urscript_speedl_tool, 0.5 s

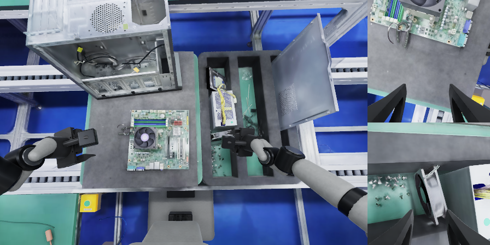R 174 744 111, -47 84 27, 8 -26 96, 37. L -305 601 61, 33 94 9, 26 0 -96, 49. Base. Camera 770, -1 97 23, 100 1 0

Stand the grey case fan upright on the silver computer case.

speedl(in_tool([-0.001, 0.009, 0.030, -0.01, 0.00, 0.00]), a=5) # right
rq_move(150) # right
speedl(in_tool([0.000, 0.000, 0.000, 0.00, 0.00, 0.00]), a=5) # left
rq_move(114) # left
set_base([0.000, 0.000, 0.000])
